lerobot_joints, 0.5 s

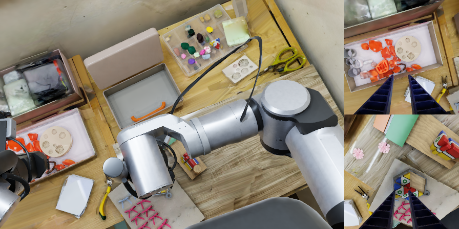R joints -72 -18 72 -98 -64 89 44, 240 55 44, 0 0 -100, -65 -76 0, 28. L joints -36 86 -42 -122 66 63 47, 367 303 112, 34 -6 -94, -17 -99 0, 30. Camera 181 19 957, 21 -7 -97, -32 -95 0
{"right_j1.pos": -72.3, "right_j2.pos": -17.6, "right_j3.pos": 71.9, "right_j4.pos": -97.8, "right_j5.pos": -64.4, "right_j6.pos": 88.7, "right_j7.pos": 43.7, "right_grip.pos": 27, "left_j1.pos": -36.4, "left_j2.pos": 86.1, "left_j3.pos": -41.8, "left_j4.pos": -122.1, "left_j5.pos": 65.9, "left_j6.pos": 63.2, "left_j7.pos": 47.3, "left_grip.pos": 29}

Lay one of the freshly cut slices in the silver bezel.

{"right_j1.pos": -71.9, "right_j2.pos": -17.1, "right_j3.pos": 72.6, "right_j4.pos": -97.1, "right_j5.pos": -63.7, "right_j6.pos": 88.0, "right_j7.pos": 43.6, "right_grip.pos": 21, "left_j1.pos": -36.4, "left_j2.pos": 86.1, "left_j3.pos": -41.8, "left_j4.pos": -122.1, "left_j5.pos": 65.9, "left_j6.pos": 63.2, "left_j7.pos": 47.3, "left_grip.pos": 29}
